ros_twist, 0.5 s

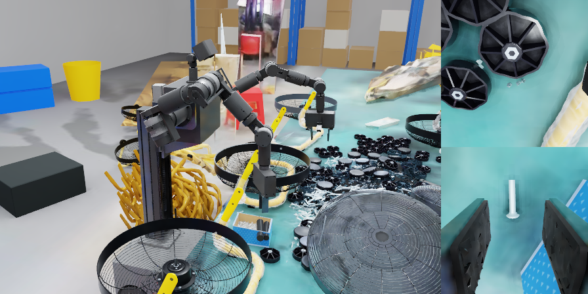R 499 -368 77, 3 -5 -100, 49 -87 6, 29. L 629 507 92, 6 15 -99, -100 4 -6, 82. Base. Head 0 60. Camera 786 -1783 849, -29 89 -34, 95 31 0

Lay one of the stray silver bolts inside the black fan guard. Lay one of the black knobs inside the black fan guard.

right_twist: {linear: {x: 0.002, y: -0.001, z: -0.011}, angular: {x: 0.00, y: 0.00, z: 0.01}}
right_gripper: {position: 0.028}
left_twist: {linear: {x: 0.000, y: 0.001, z: -0.011}, angular: {x: 0.01, y: 0.02, z: -0.04}}
left_gripper: {position: 0.081}
cmd_vel: {linear: {x: 0.000, y: 0.000}, angular: {z: 0.000}}
head: {pan: 0.00, tilt: 0.00}
